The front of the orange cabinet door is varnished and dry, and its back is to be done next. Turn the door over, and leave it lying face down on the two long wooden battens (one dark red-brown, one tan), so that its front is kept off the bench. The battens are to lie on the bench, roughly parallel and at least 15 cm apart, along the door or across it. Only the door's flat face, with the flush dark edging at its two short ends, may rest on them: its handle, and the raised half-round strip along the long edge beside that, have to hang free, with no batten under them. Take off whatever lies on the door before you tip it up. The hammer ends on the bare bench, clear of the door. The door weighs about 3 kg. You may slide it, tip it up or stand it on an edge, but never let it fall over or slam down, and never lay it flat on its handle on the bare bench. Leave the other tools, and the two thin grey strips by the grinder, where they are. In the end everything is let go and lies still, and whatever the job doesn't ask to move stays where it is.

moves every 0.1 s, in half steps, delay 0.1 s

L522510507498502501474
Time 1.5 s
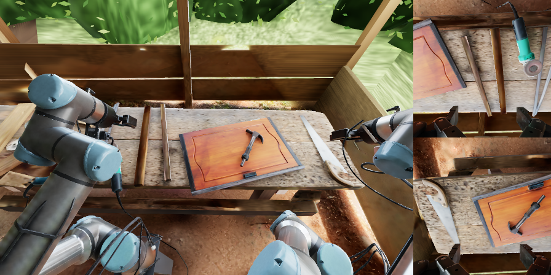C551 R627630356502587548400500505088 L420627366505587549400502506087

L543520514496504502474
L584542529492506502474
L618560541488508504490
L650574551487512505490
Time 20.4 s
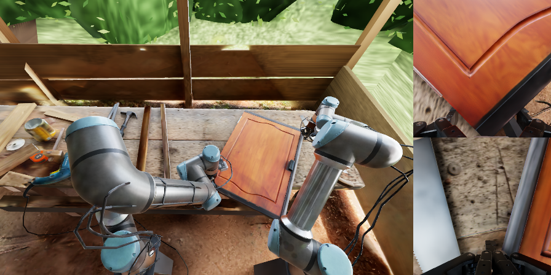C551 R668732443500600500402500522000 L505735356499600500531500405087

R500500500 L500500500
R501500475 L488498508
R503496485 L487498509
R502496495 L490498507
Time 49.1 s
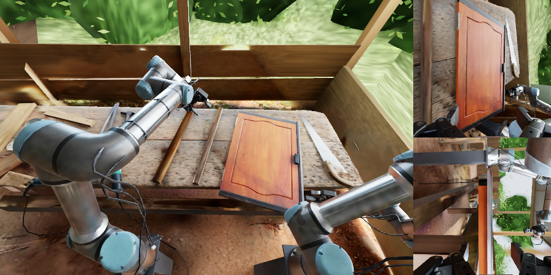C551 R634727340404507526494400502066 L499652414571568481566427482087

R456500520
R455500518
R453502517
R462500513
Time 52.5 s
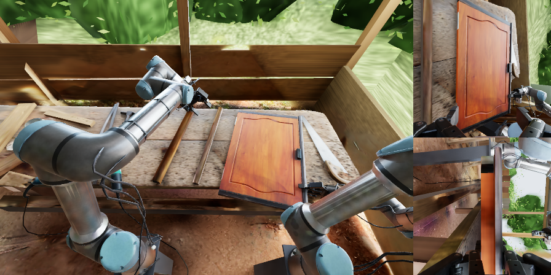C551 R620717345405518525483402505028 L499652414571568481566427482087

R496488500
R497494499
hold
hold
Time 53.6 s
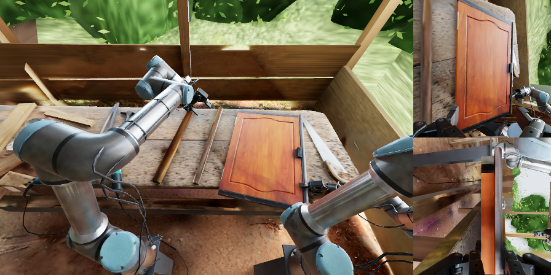C551 R619714345406522525479402506028 L500651414572567481565426482087

R485430505494500480490 L570432480490500467500
R473402509493500472490 L580424477490500463500
R465380511492500466490 L586420474489500461500
R463392510491502469490 L572432479490500467500
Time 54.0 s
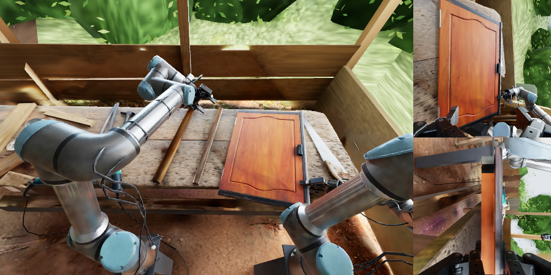C551 R618706346407529524472404508028 L507644412579558479556418485087

R466408508494502474490 L558446482491500473500
R471428508494502479490 L542460485494500479500
R475442508495502482490 L534468487495500485500
R477448507496500484490 L529474490495500487500
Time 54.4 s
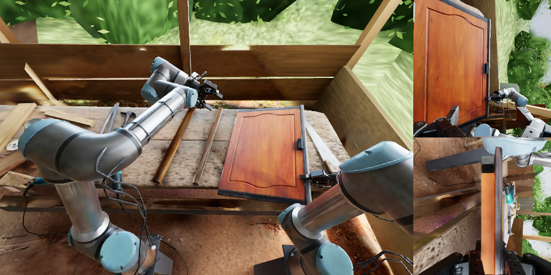C551 R613695347412541523461409511028 L515636410585547477545412488087

R479452508497500486490 L527476491496500488500
R481452507497500486490 L527478491496500488500
R486460507497500490490 L521482494497502490500
R484462508497500490490 L521482494497502490500
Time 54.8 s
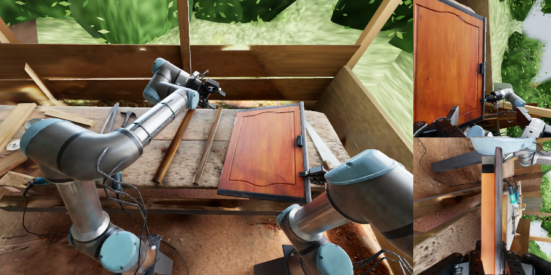C551 R610689347415547522454412513028 L518633409588541477540409489087

R483462506497502490490 L521482494497500490500
R479460508496502488490 L523480493496500488500
R478458509498502487490 L525478492496500488500
R478456509497500486490 L525480492495500489500
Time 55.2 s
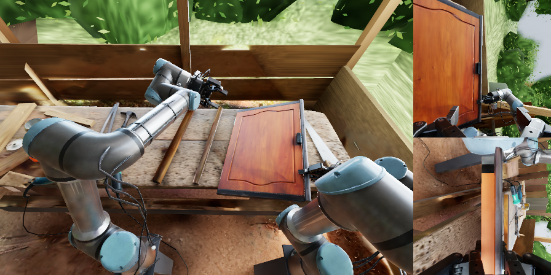C551 R608684348417551522451414514028 L521630409590537476536407490087

R478456509497500486490 L525480492495500489500
R478456509497500486490 L525478492495500489500
R482462509496500488490 L521482492497500490500
R479464508497500490490 L522484491497500490500
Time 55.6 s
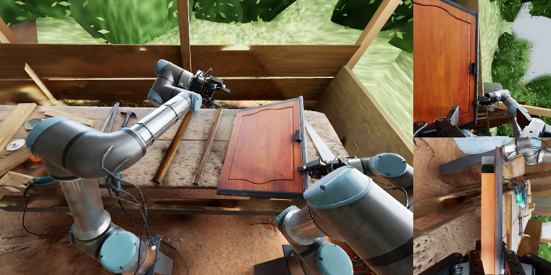C551 R605679349420556521446417515028 L524627408591532475531405491087

R479464508496500488490 L524486490498500492500
R476462510498502487490 L527488491496500493500
R474460511498502487490 L529488490496500493500
R474460511498502487490 L529488490496500493500
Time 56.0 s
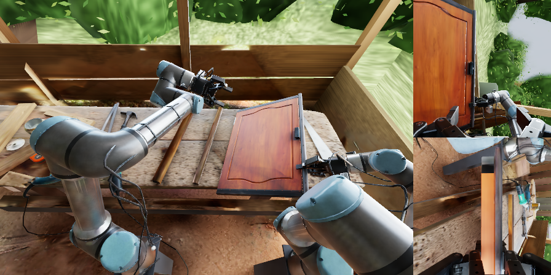C551 R603676349422560520442420516028 L526626407592529475528404492087

R474458511497500486490 L529488490496500493500
R474458511497500486490 L531488491498502492500
R479464511498500487490 L525490492496502493500
R478466509498500487490 L523494493
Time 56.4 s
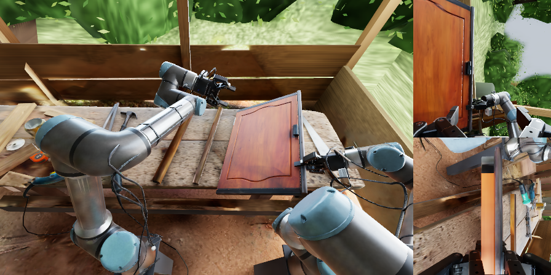C551 R599671350426564519438423518028 L529624406593526475525404493087

R476466510498500487490 L521494494
R474464511498500487490 L521496494
R472462512498500487490 L521496494
R470462511498500487490 L521498494
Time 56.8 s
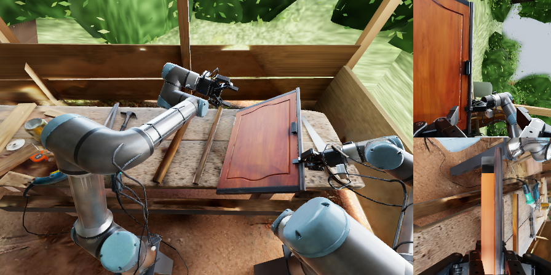C551 R596667351430569518434427519027 L532623405593524474523403494087

R470462511498500487490 L520498494
R468462512497500486490 L520498494
R474468511498500487490 L518498495
R474468511498502487490 L512500496
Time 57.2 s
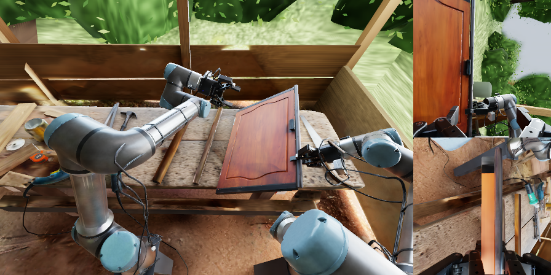C551 R592663352433573517430431520028 L535623405593524474523403494087

R472468512498502487490 L508500498
R471466513498502487490 L504500498
R469466514498500487490
R466464513498500487490
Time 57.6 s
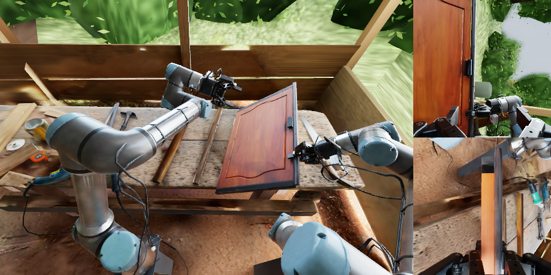C551 R589660353437576516427435521027 L535623404593524474523403494087

R466464513498500487490
R464464514498500487490
R471470513499500489490
R471470513499500489490
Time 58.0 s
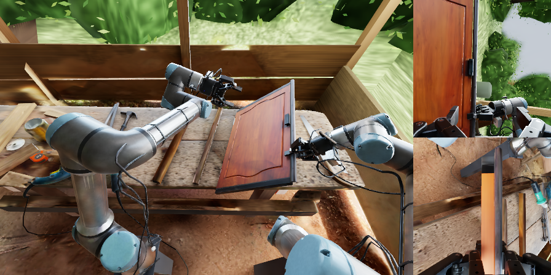C551 R585656354441580515424439522027 L536623404593524474523403494087

R469470514498500487490
R466470513500500487490
R464468514500500487490
R464470514500500487490
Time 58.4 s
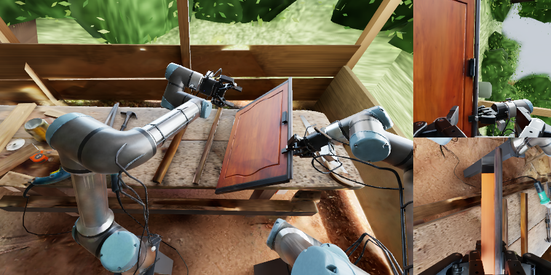C551 R581653355445583514421444522027 L536623404593524474523403494087

R463468515498500487490
R463468515497500486490
R469474514498500487490
R467474515498500487490
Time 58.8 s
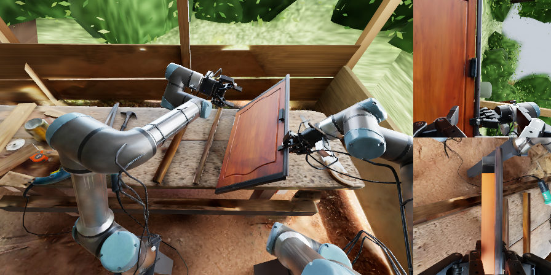C551 R576650356450586513417448523027 L536623404593524474523403494087

R467476515498500487490
R464474514498500487490
R461474516498500487490
R461474516498500487490
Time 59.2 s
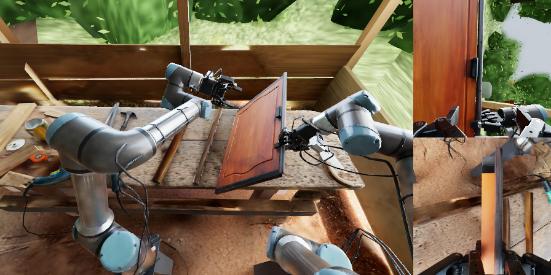C551 R572647358455588511415453524027 L536623404593524474523403494087

R459474516498500487490
R459474516498500487490
R469478514499500489490
R467480515499500489490
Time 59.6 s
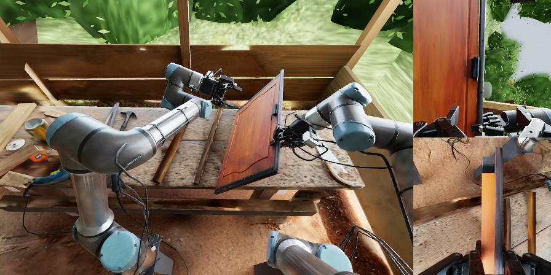C551 R567645359459591510413458525027 L536623404593524474523403494087

R467480515499500489490
R463480515499500489490
R459478516498500487490
R457478517498500487490
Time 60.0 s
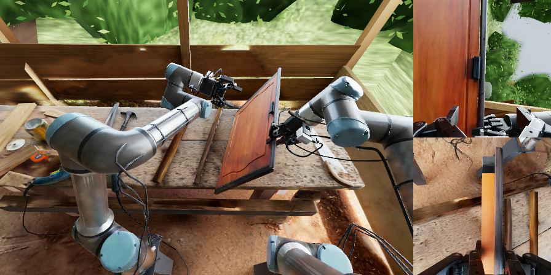C551 R563643360464593509411463525027 L536623404593524474523403494087

R459480516498500487490
R459480516498500487514
R459482516498500487500
R456482516498500487500
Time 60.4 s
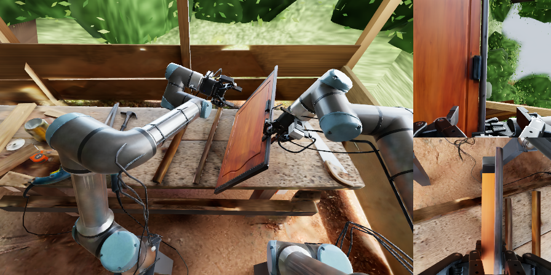C551 R559641361469595508409468526027 L536623404593524474523403494087

R456482516498500487500
R459484516499500489500
R458486515497500490496
R458486515498500492494
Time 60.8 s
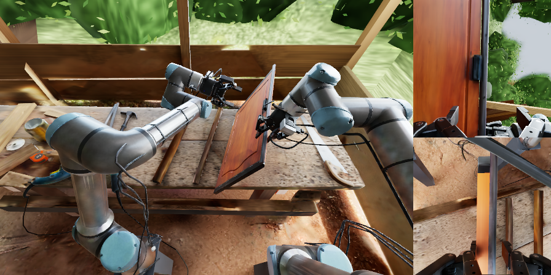C551 R554639363474596507407473526041 L536623404593524474523403494087

R456488516498500492494
R456488516498500492495
R460490514498500492500
R462492513499500494509
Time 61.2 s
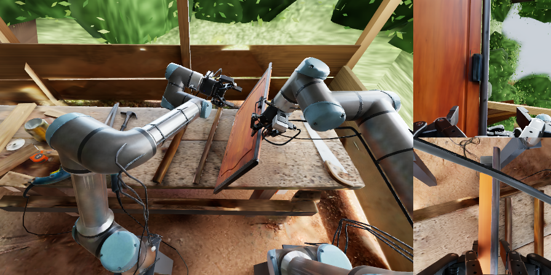C551 R549637364477597506406476526036 L536623404593524474523403494087

R463492512498500496509
R465494511498500496509
R470494511499500498509
R471496510499500498505
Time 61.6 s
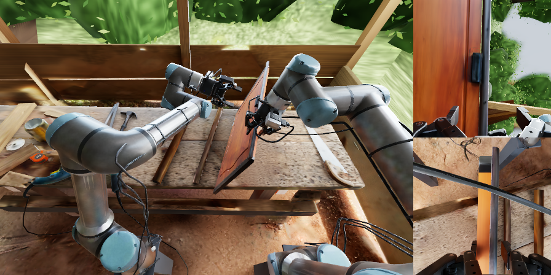C551 R545636365479598505406478526042 L536623404593524474523403494087

R474494511
R476496510
R478496509
R481498507
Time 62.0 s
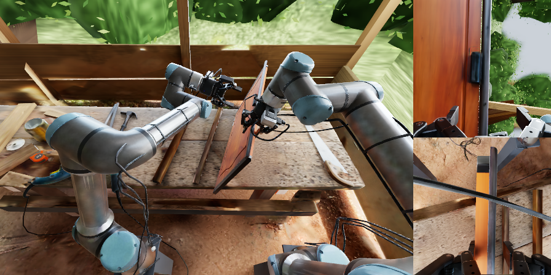C551 R542636366480598505406479526045 L536623404593524474523403494087

R483498506
R488498506
R488498506500500500505
R488498506501500502505
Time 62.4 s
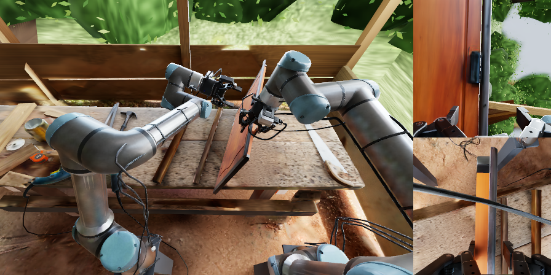C551 R540635367480598505406479526045 L536623404593524474523403494087

R488498506501500502505
R488498506501500502505
R489498505
R489498505
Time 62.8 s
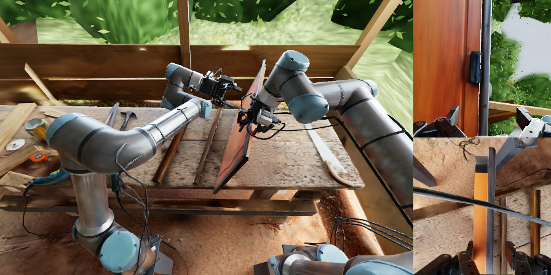C551 R539635367479598505406479526050 L536623404593524474523403494087

R489498505
R489498505
R489498505
R489500505
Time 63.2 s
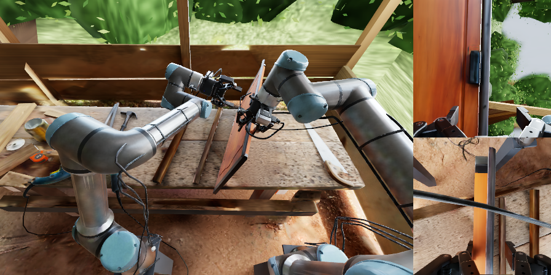C551 R538635367479598505406478526050 L536623404593524474523403494087

R489500505
R489500505
R489500505
R490498507
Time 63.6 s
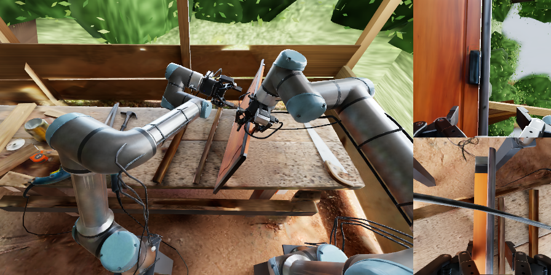C551 R537635367479598505406478526050 L536623404593524474523403494087

R492500506
R494500505
R497500504
R497500504
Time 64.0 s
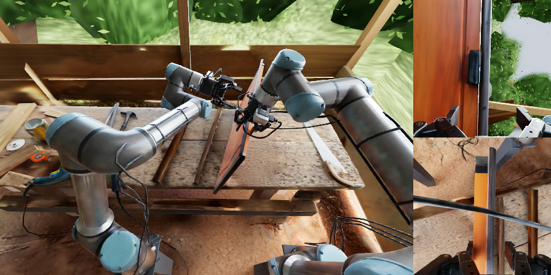C551 R536635368479598505406478526050 L536623404593524474523403494087

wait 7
R484498504501502502500 L500500500500502500500
R468498507502506504500 L498500501500504500500
R446494512502504508510
R430492518504504512510
R421490520503502514517
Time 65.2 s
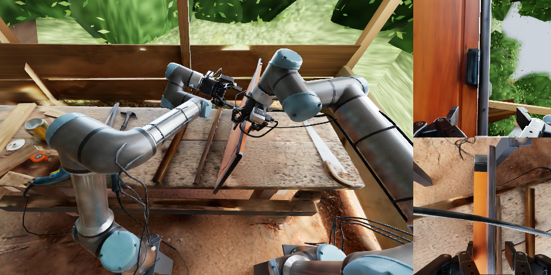C551 R532634369477597507407476528050 L535623404593524473523403494087

R417490522505502518517
R420492523505500518519 L498502501
R423492521506500520513
R428492521506500520514 L490502503
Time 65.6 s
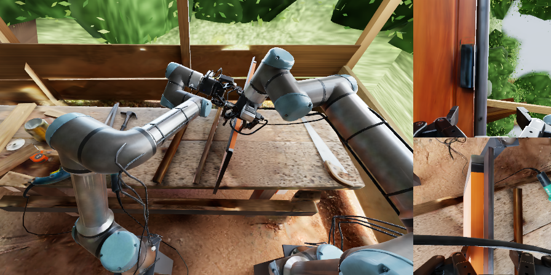C551 R522633372470595509409469528067 L535623404593524472523403494087

R431492519506500520510 L482502505
R436494519505500518507 L469502509
R439494518505500518500 L456502511
R439496518504500516500 L446500514
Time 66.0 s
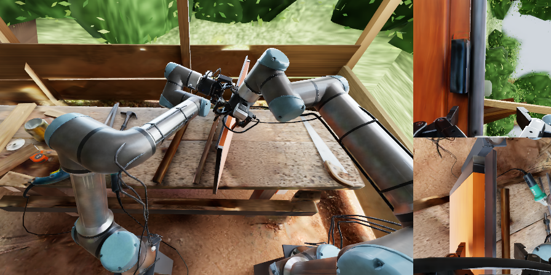C551 R514632374463592511412462527075 L533623405593524472523403494087

R438498516504500516500 L440500515
R446486514505500513500 L432502517
R456474511504500512500 L424506519
R490450503502500508500 L409510524
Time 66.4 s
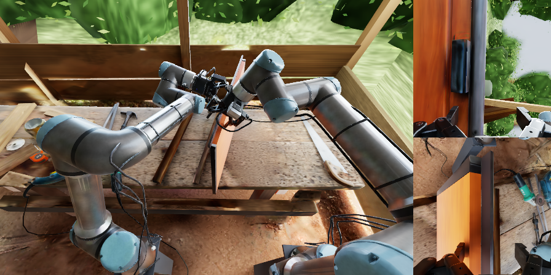C551 R507631376457589512414455526076 L527624407593524472523403494087

R521428494 L394516530
R564432481 L372524536
R601438469 L353534542
R628458460 L337548545
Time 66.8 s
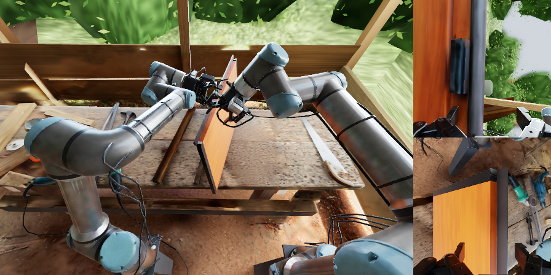C551 R510623376455588513416453526076 L512627412593524472524403494087

R645478455 L326558546
R654494450 L324574547
R660504448 L324586547
R646506452 L330600544
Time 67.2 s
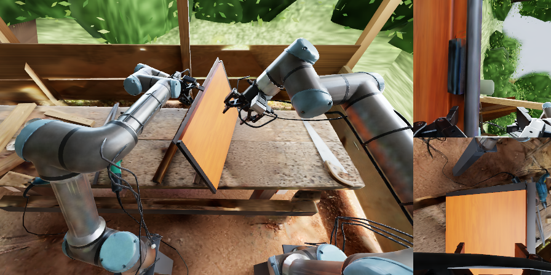C551 R527620371454588513416453525076 L491635418593524472524403494087

R630508456 L333610543
R594506468 L341622541
R564506476 L347632540
R537504485 L356642540
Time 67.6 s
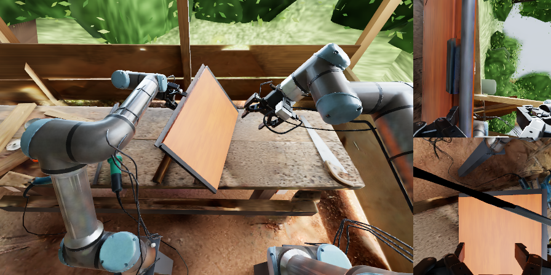C551 R542621366454588513416453525076 L471649424593524472524403494087

R520502490 L364650538
R511502495 L374662535
R504502495 L382670533
R503502496 L398672530504500503500
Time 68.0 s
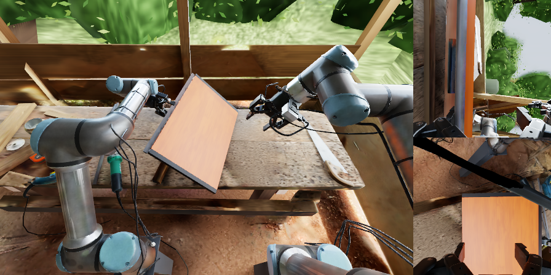C551 R544621366454588513416453525076 L457666428593524472523403494087

L410670526504500507500
L430656520505500509500
L444640517505500511500
L458620510504500512500
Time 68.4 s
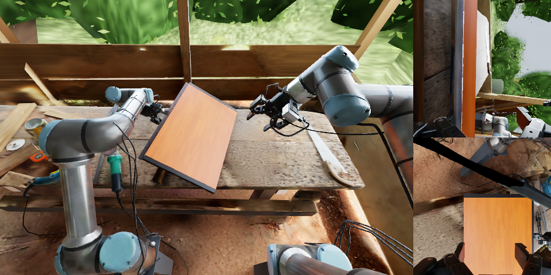C551 R544621365454588513416453526076 L445688431592527472526404493087

L468602507504500512500
L476588506503500510500
L480578506503500510500
L484570504503500510500
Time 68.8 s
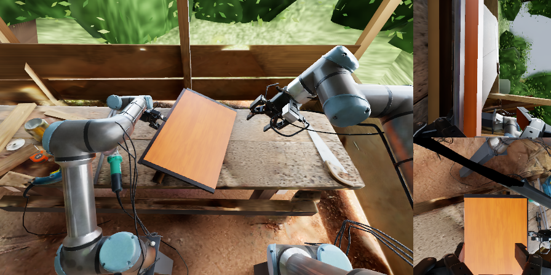C551 R544622365454588513416453526076 L442699432591531473529405491087

L487568505503500510500
L488564504503500510500
L490564503502500508500
L492562502503500505500
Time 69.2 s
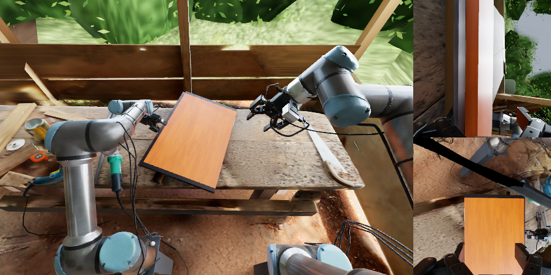C551 R544622365454588513416453526076 L440709433590535473533406490087

L492560502
L494554501
L496550500
L488538504
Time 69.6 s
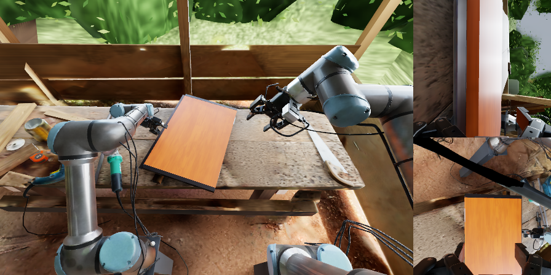C551 R544621365454588513416453526076 L439715433589536473534407490087

L480530506
L465518511
L454508515
L434494520
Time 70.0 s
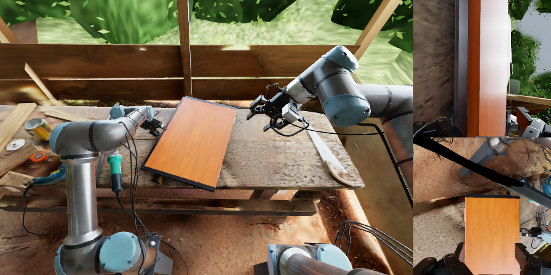C551 R544621365454588513416453526076 L436719434589536473535407490087

L421482525
L416448525
L416412525
L423378521
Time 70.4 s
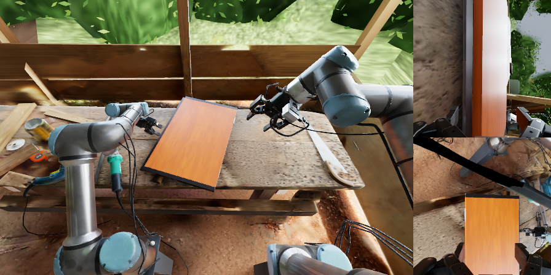C551 R544621365454588513416453526076 L427715437589536473535407489087

L433352518
L446360514
L458374510
L471408506
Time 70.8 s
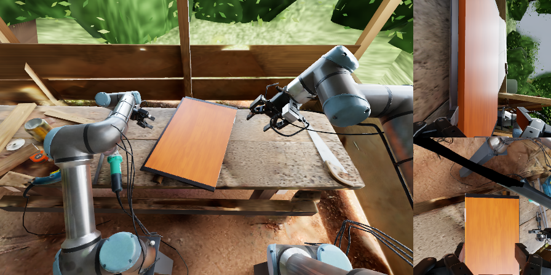C551 R544621365454588513416453526076 L419699439589536473534407490087

L484440504
L491466500
L496480500
L498488501
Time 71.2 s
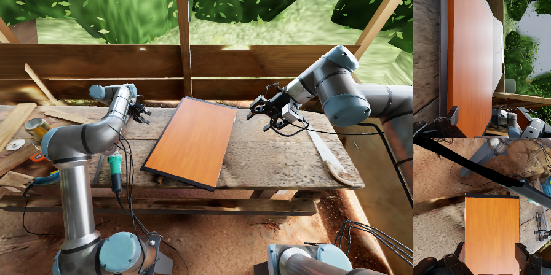C551 R544621365454588513416453526076 L417693440589536473534407490087

L498492501
L500494500
hold
hold
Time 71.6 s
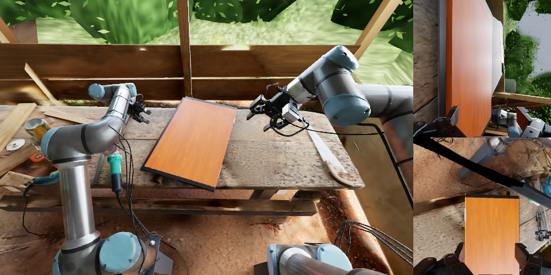C551 R544621365454588513416453526076 L417692440589536473535407489087

hold
hold
hold
L500504500
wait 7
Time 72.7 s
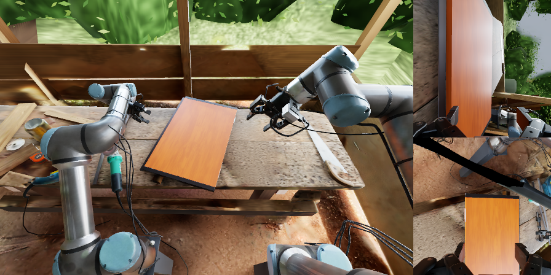C551 R544621365454588513416453526076 L417692440589536473535407489087

hold
hold
hold
hold
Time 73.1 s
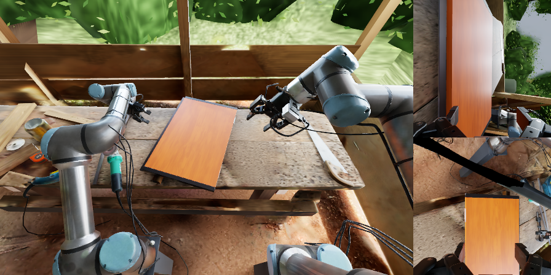C551 R544621365454588513416453526076 L417692440589536473535407489087

hold
hold
hold
hold
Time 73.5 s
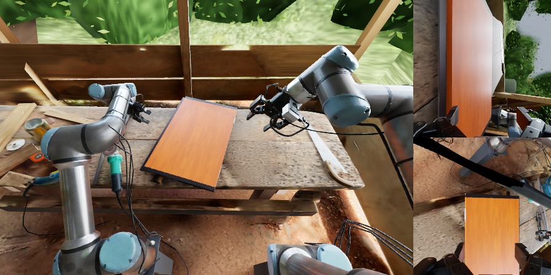C551 R544621365454588513416453526076 L417692440589536473535407489087

done
